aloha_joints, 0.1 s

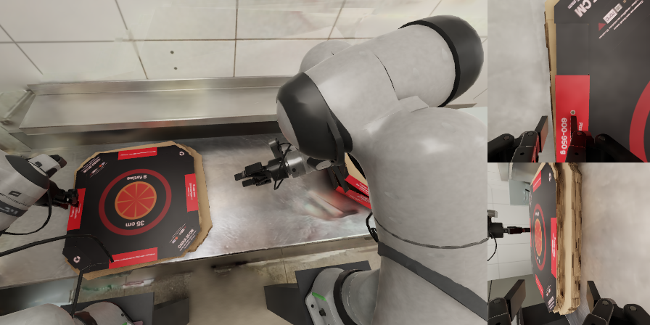R joints 33 45 -30 -135 97 93 -84, 384 -91 100, -4 91 -40, 1 -40 -92, 70. L joints 19 29 2 -146 -31 173 48, 374 490 56, 1 -5 -100, 5 -100 5, 30. Camera 71 -8 833, 46 -12 -88, -13 -99 7
[0.329, 0.498, 0.037, -2.551, -0.540, 3.019, 0.835, 0.34, 0.574, 0.787, -0.526, -2.357, 1.691, 1.628, -1.463, 0.80]

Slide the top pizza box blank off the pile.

[0.323, 0.481, 0.041, -2.559, -0.537, 3.000, 0.829, 0.34, 0.562, 0.840, -0.496, -2.323, 1.722, 1.619, -1.482, 0.80]
